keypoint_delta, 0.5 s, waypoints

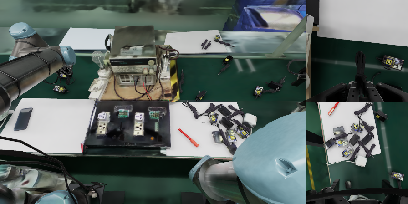R 561 446 307, 0 100 0, 19 0 98, 88. L -497 614 565, 3 98 17, -100 5 -8, 8. Camera 755, 0 85 53, 100 0 0

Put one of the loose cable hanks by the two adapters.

R499500499502500501501500501 L477618536508499502492499500
